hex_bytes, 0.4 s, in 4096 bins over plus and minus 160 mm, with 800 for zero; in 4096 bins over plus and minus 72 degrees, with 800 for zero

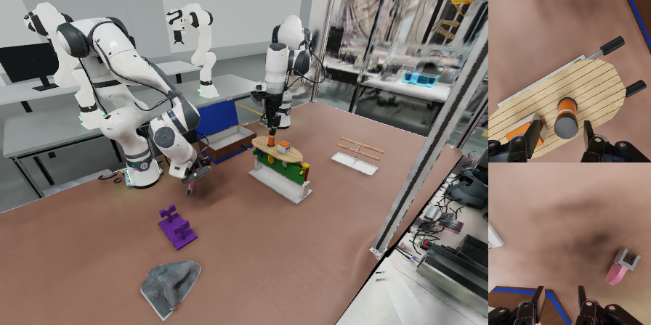R -195 626 823, 16 81 57, -87 39 -31, 39. L 132 478 964, 0 100 0, -24 0 97, 50. Camera 775, 0 58 82, 100 0 0

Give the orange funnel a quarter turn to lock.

86FA948A575482B9FF8837FB8018038008008006A2
